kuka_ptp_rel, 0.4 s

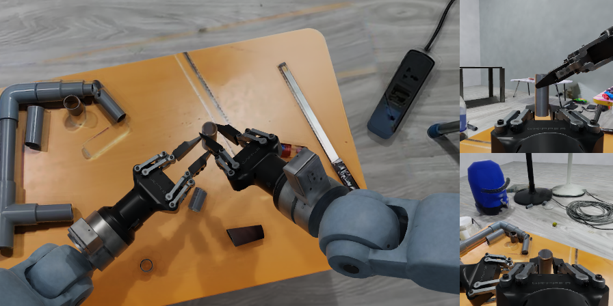R joints -11 44 -71 108 63 3 29, 438 28 153, 62 60 -50, 67 -74 -7, 22. L joints 42 -49 43 -74 -39 -46 2, 432 35 115, 66 -75 1, -75 -66 0, 23. Camera 130 11 1084, 28 -1 -96, -4 -100 0

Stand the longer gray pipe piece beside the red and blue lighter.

R: PTP_REL {A1 0.01, A2 0.78, A3 -0.74, A4 0.57, A5 -2.86, A6 -1.12, A7 3.80}
R: GRIP(0.0)
L: PTP_REL {A1 10.07, A2 -7.53, A3 -19.78, A4 4.70, A5 4.83, A6 0.29, A7 13.01}
L: GRIP(0.0)
